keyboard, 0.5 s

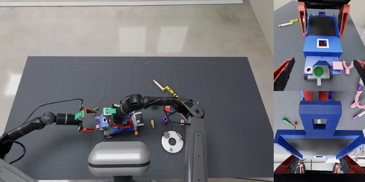R -128 1004 323, -63 77 -11, 14 -3 -99, 80. L -217 996 311, 90 42 9, 13 -6 -99, 96. Camera 1208, 2 89 45, 100 -2 0

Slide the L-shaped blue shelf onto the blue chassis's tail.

R> x41 L> d11 f6 w1 i1
